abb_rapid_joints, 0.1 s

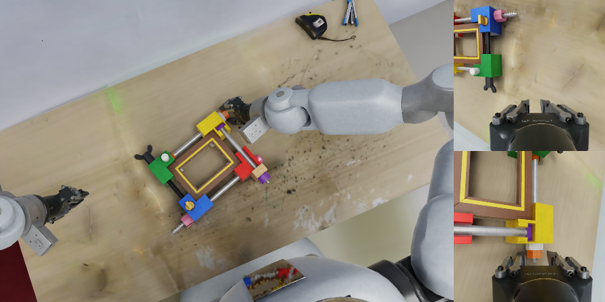R joints -11 47 -71 91 -2 -23 -18, 489 -108 30, 43 34 -84, 83 24 51, 37. L joints 0 -12 68 -101 37 -34 32, 409 301 137, 15 -34 -93, -29 88 -37, 20. Camera 145 41 1239, 20 -9 -98, -42 -91 0
T_ROB_R: MoveAbsJ [-11.1,47.0,-71.1,90.7,-1.6,-23.5,-17.9], vmax, fine, tool0;
T_ROB_R: g_MoveTo 37.4;
T_ROB_L: MoveAbsJ [0.3,-12.3,68.3,-101.3,36.5,-33.9,32.0], vmax, fine, tool0;
T_ROB_L: g_MoveTo 19.8;

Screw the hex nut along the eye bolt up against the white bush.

T_ROB_R: MoveAbsJ [-15.8,44.7,-71.6,92.6,-5.4,-23.5,-7.3], vmax, fine, tool0;
T_ROB_R: g_MoveTo 38.5;
T_ROB_L: g_MoveTo 20.0;
